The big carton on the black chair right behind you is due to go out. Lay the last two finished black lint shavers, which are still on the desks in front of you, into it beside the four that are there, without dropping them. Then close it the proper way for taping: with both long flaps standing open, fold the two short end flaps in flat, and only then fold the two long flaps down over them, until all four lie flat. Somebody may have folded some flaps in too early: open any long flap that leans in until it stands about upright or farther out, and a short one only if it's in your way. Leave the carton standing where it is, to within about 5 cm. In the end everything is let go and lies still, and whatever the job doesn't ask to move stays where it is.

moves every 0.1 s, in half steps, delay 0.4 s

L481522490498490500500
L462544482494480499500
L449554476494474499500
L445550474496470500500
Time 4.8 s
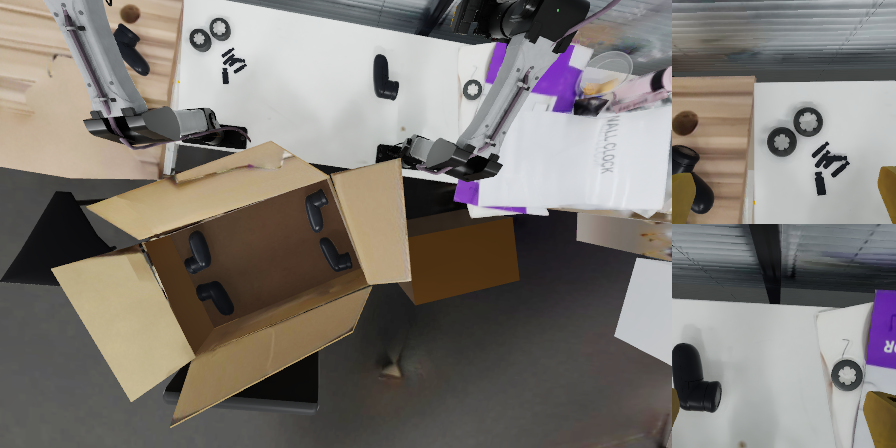C599 R586663337503590544599502488094 L411659356506587549599500489094

L444550472498470500500
L444550472498470500500
L442552470498468500500
L442552470498468502500
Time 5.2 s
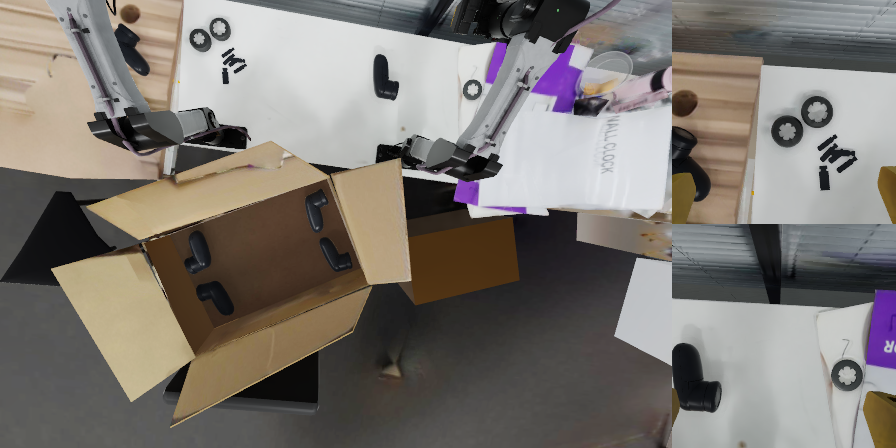C599 R586663337503590544599502488094 L406667354503589545600498498094

L444552470500468502500
L444552470500470502500
L446554470500470502500
L446556470500470502500
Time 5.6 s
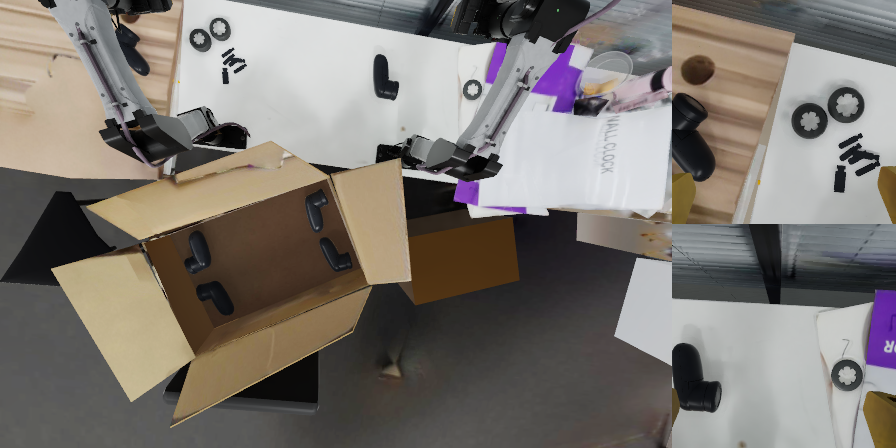C599 R586663337503590544599502488094 L397677349496591542599498516094

L446556468500468502500
L446554468500470502500
L446554468502470504500
L446554468504470504500
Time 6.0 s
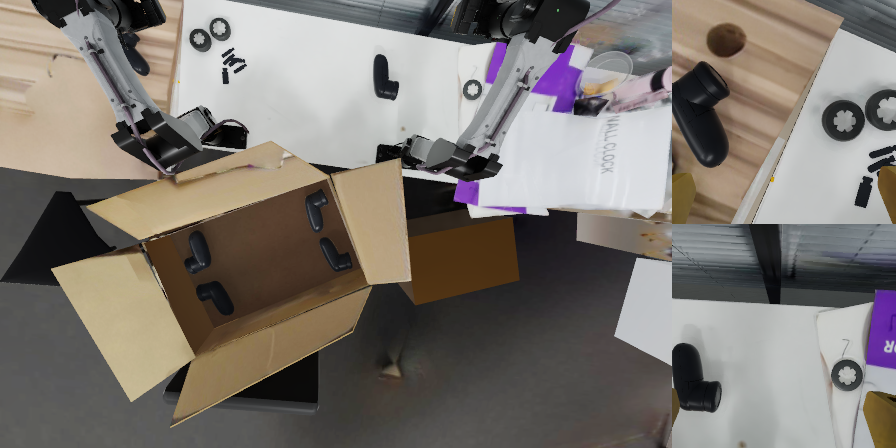C599 R586663337503590544599502488094 L388687345488591539595498532094

L452550467502472504500
L467534476502480504500
L473526479502482504500
L474522483504484504500
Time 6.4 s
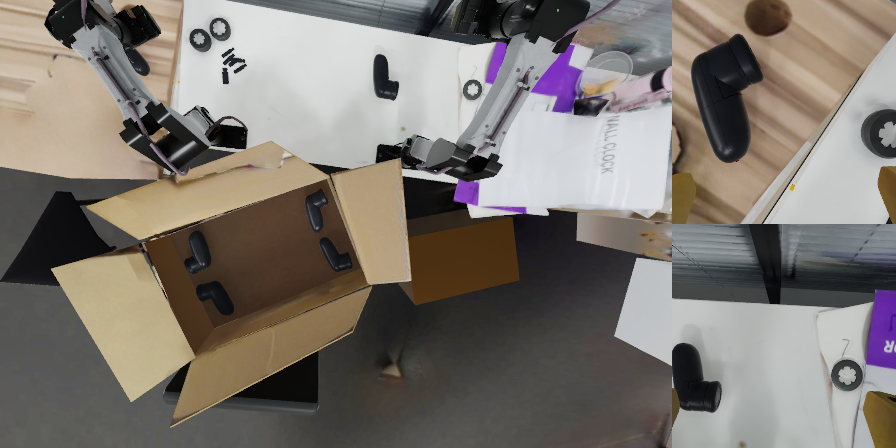C599 R586663337503590544599502488094 L378698340481591537588498548094

L472522483504484504500
L476518485502486504500
L483514488502490504500
L485512490502492504500
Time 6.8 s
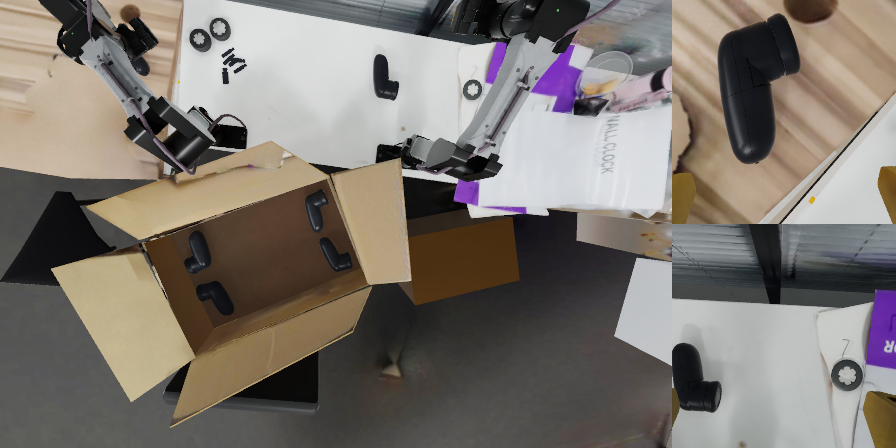C599 R586663337503590544599502488094 L373705337477591535581498558094

L485512490502492504500
L485510490502492504500
L485510492502492504500
L485508492502492504500
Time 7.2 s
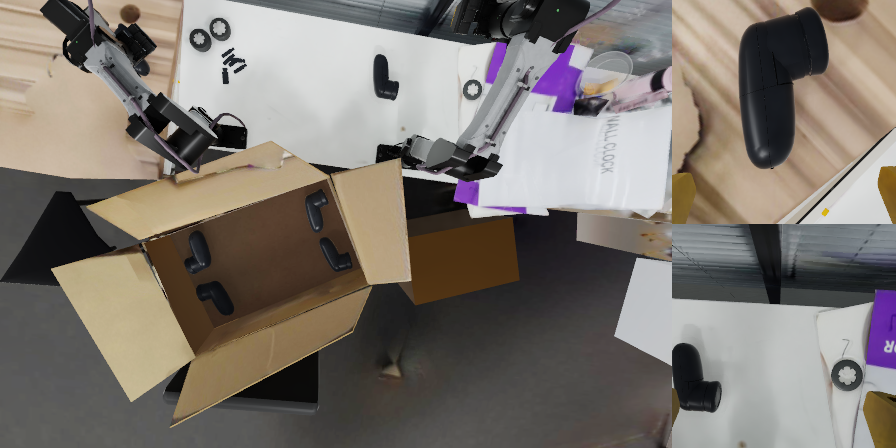C599 R586663337503590544599502488094 L370708335474590534577498563094

L489504493502494502500
L493502495
L494500499
L496500498
